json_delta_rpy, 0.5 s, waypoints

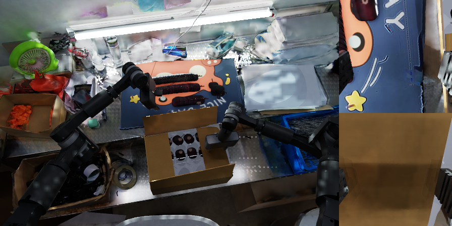R 452 -246 181, 0 1 -100, 13 -99 -1, 73. L 658 47 307, 5 -31 -95, -100 -2 -4, 73. Camera 53 -19 1314, 47 0 -88, -2 -100 -2

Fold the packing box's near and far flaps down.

{"right": {"position": {"x": -0.1, "y": 0.1, "z": -0.1}, "grip": 0.90}, "left": {"position": {"x": 8.8, "y": 11.3, "z": -86.0}, "rotation": {"roll": -6.0, "pitch": 10.4, "yaw": 6.3}, "grip": 0.90}}
